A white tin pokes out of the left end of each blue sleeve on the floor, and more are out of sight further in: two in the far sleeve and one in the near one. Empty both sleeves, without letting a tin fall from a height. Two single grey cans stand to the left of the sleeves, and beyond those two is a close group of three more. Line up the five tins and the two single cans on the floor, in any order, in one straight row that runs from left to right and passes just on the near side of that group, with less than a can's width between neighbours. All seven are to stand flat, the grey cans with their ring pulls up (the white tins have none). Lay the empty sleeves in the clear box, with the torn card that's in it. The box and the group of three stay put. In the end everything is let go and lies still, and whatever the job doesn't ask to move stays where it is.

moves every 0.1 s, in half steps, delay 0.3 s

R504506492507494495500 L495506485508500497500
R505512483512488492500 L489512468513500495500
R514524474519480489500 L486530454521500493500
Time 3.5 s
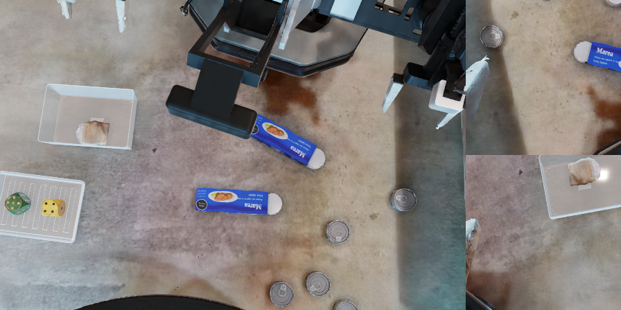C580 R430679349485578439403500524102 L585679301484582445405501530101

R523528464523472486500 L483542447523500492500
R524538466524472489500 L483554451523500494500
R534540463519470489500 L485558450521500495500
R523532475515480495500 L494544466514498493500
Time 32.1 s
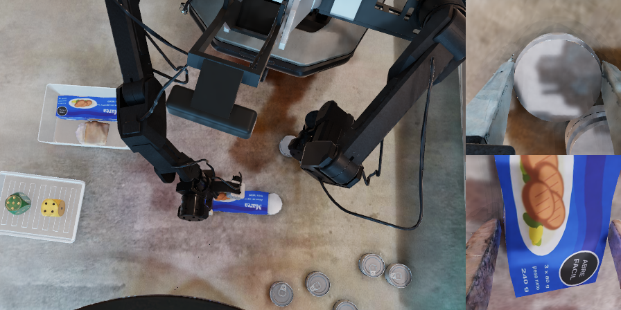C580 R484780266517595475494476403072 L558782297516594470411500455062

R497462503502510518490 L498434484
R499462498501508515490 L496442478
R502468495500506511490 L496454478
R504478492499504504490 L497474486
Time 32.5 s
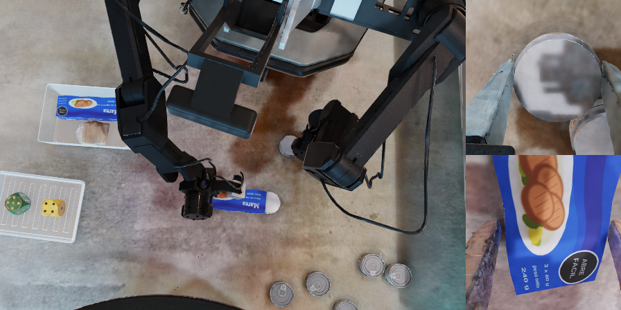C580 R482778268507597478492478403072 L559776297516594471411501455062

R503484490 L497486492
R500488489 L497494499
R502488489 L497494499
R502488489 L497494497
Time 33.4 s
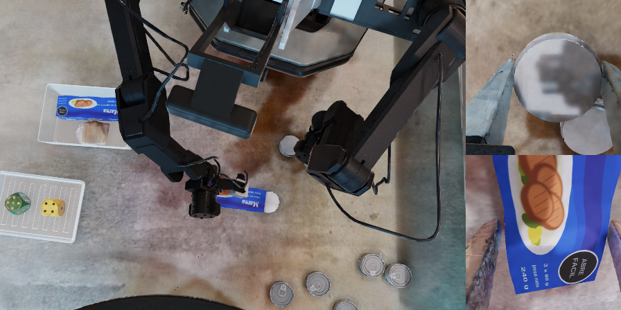C580 R482775270500598480490480402071 L559769294516594470411500455062

R502496493
R502496493
R500496494
R501498496
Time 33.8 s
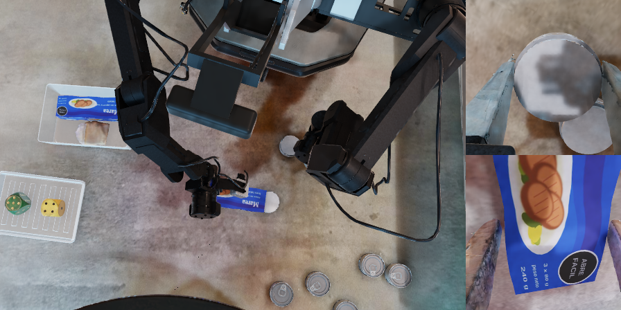C580 R482774270500598480490480402071 L559769294515594470411500455062

R501498496
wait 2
R477496500503500503490 L507500472
R452492502508500504490 L515500442
R444488516512502509490 L522498418
R447490531514502514490 L526496410
R461494546516502516490 L523498415
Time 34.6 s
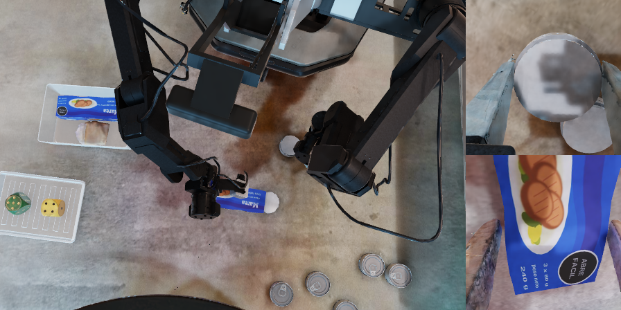C580 R482774270500598480490480402071 L559769293516594471411501455062

R482502545515498507490 L517500441
R489500553518496509490 L517500439
R489498565520496514490 L519500434
R489494572522496515490 L525498419
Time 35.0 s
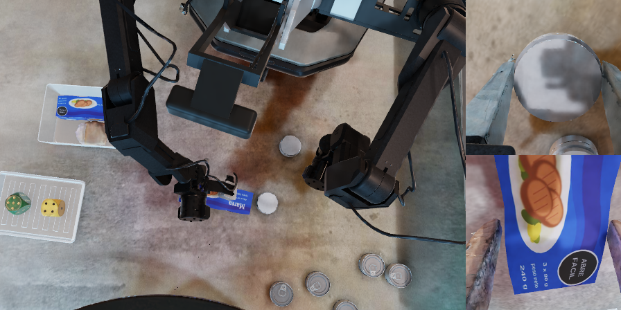C580 R473770270493598484488483402071 L563768279516594471411501455062

R495502563520496510490 L520496431
R496500561519494512490 L517496433
R497494563521494518490 L518498432
R497490569524492519490 L523498422
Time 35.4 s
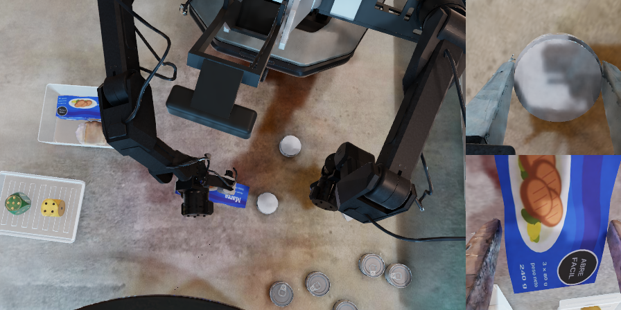C580 R470766276486599491486489402071 L567768267516594471411501455062

R498498560520492514490 L520494431
R502496542516492516490 L520494429
R505488532516494520490 L520498429
R507484525514492523490 L526498417
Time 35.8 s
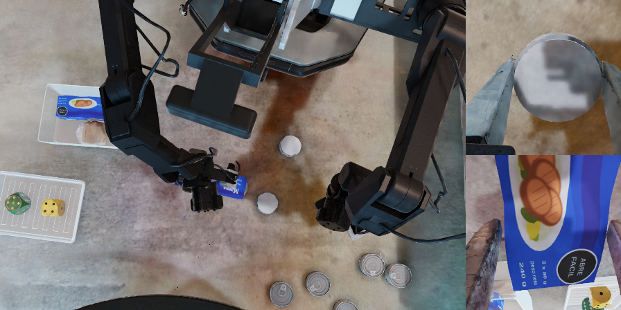C580 R470763282478598497485493401070 L569769257516595472411501455062

R506494523512494515490 L520494429
R492498526510494511490 L518496432
R478494527509494507490 L519500428
R468486524509494507490 L526502417
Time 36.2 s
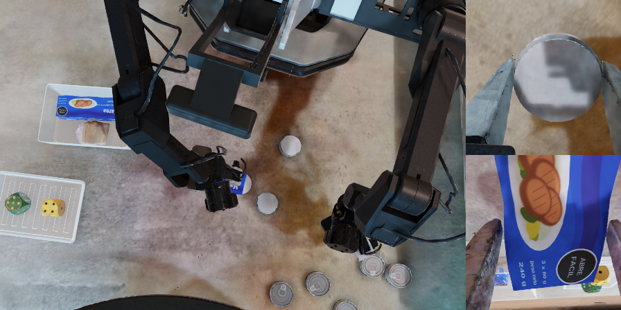C580 R471758284467594501487497401070 L573768244516594471411501454062

R475492519508494506490 L523500439
R467492522508494506490 L517526458
R456488526508496506490 L511554471
R443480524508496506490 L511568483
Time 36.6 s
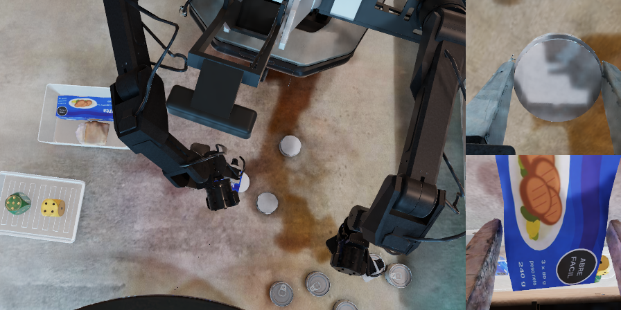C580 R469754285464593502487497401070 L575768231516594471411501454062

R444482522508498504490 L513562493
R449480524507496502490 L509540495
R448476527507496502490 L505522490
R442474533509496501490 L504506488498502501518
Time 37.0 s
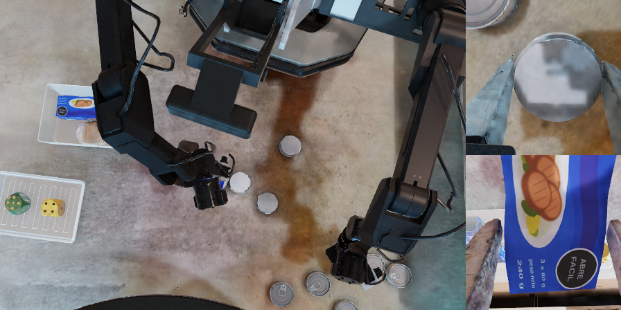C580 R462749285462593502488498401070 L576777227516594471411501454062

R440472534509496501490 L505500490498502501518
R434484547509496495490 L505478496500500500515
R430498561509496488490 L506456500
R432506564509496490490 L506450498
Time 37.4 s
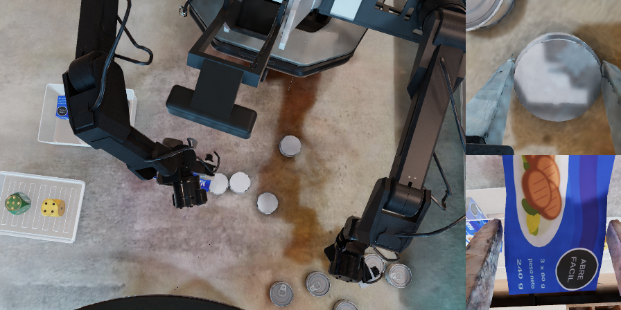C580 R454743285464593501488496401070 L576781227516594471411501454063

R437512567509496488490 L495454523500508500500
R440520570507496485490 L488460549502514499500
R436522576508496487490 L483464567506514500500
R435520574508498487490 L473482573507516502500
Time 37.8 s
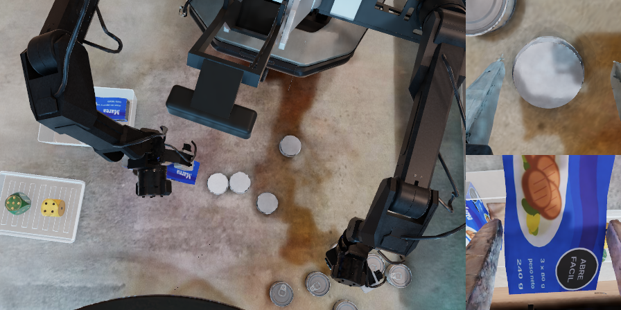C580 R442739290473596499489496401069 L576773225515593468410499455078

R441520572510498486490 L470496572504520501500
R439520573510498486490 L471508580504520501500
R455518560510498492490 L482510564506514500500
R454518561512500492490 L481510562506514500506
